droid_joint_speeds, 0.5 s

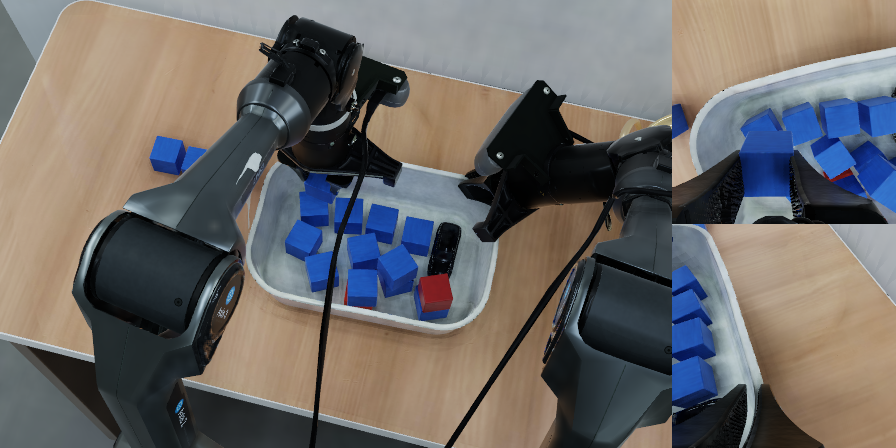R joints -10 111 -68 52 60 -105, 379 -51 68, 15 66 -73, 94 -33 -11, 10. L joints -11 98 -73 1 68 -1, 327 105 105, 4 0 -100, -16 -99 -1, 29. Camera -115 -28 959, 41 11 -90, 26 -97 0

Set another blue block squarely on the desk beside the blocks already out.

[0.00, 0.00, 0.00, 0.00, 0.00, 0.00, 0.95, 0.37, -0.02, 0.02, 0.00, 0.02, 0.23, 1.00]
